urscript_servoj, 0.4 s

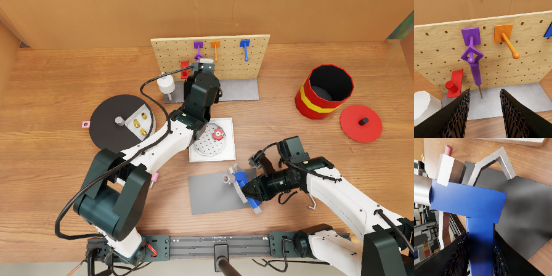R joints 13 79 30 -38 -46 -12, 155 -90 63, -12 72 -69, 38 -61 -70, 28. L joints -31 110 69 14 -25 -8, 494 34 170, 91 -6 -41, -9 -99 -6, 41. Camera 68 26 801, 34 0 -94, -3 -100 -1
servoj([0.2271, 1.3734, 0.5268, -0.6711, -0.8090, -0.2061]) # right
rq_move(182) # right
servoj([-0.5406, 1.9112, 1.1973, 0.2392, -0.4327, -0.1422]) # left
rq_move(146) # left

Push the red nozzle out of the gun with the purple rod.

rq_move(255) # right
servoj([-0.5513, 1.9543, 1.1798, 0.3710, -0.5303, -0.2026]) # left
rq_move(148) # left
